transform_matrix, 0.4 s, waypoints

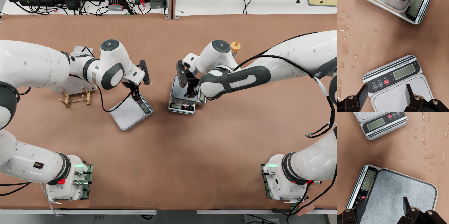R 389 -53 112, -1 32 -95, 99 16 4, 65. L 366 188 105, -8 -16 -98, -97 -23 12, 65. Camera -90 33 1036, 36 0 -93, 0 -100 0
right matrix: -0.162 0.987 -0.012 0.389 0.935 0.157 0.319 -0.053 0.316 0.040 -0.948 0.112; gripper: 0.065
left matrix: 0.243 -0.967 -0.081 0.366 -0.960 -0.228 -0.160 0.188 0.136 0.117 -0.984 0.105; gripper: 0.065

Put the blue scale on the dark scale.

right matrix: 0.096 0.995 0.039 0.314 0.946 -0.104 0.306 0.091 0.308 0.007 -0.951 0.085
left matrix: -0.112 -0.993 -0.047 0.313 -0.964 0.120 -0.236 0.348 0.240 0.019 -0.971 0.085
